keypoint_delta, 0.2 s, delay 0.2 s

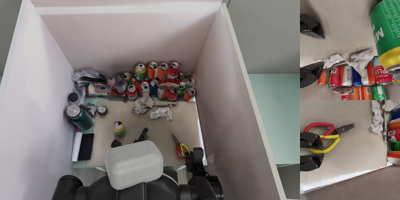R 251 1255 207, -2 79 61, 100 0 2, 9. L -11 1246 333, 36 47 80, 30 -88 38, 56. Camera 1292, 1 92 40, 100 -1 0

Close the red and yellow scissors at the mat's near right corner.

R500504501507501501492501501 L500500500501495502498503499
